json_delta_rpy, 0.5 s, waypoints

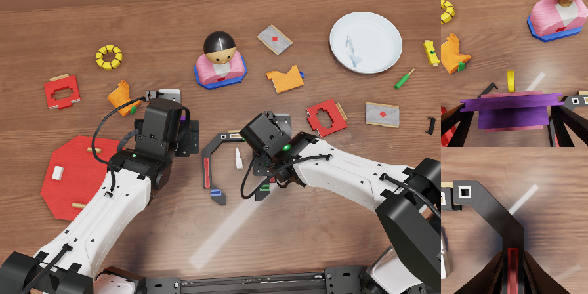R 284 -66 20, 34 -2 -94, -5 -100 0, 20. L 342 153 104, 64 -6 -76, -10 -99 -1, 80. Camera 30 52 850, 33 0 -94, -6 -100 -2

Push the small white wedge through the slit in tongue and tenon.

{"right": {"position": {"x": 0.6, "y": -0.2, "z": 2.2}, "rotation": {"roll": -0.1, "pitch": 0.0, "yaw": 0.1}, "grip": 0.38}, "left": {"position": {"x": -0.1, "y": 0.1, "z": -0.2}, "rotation": {"roll": 0.0, "pitch": 0.1, "yaw": 0.0}, "grip": 0.43}}
